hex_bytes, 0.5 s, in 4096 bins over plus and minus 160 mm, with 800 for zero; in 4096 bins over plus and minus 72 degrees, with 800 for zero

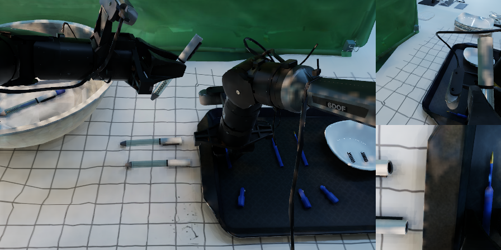R 95 502 382, -1 99 15, 99 -1 13, 25. L -12 299 401, 89 29 34, 39 -9 -92, 13. Camera 518, 2 74 67, 100 -3 0

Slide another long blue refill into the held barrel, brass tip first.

83C7F76CF8008047ECFFF800800800800800800FFF
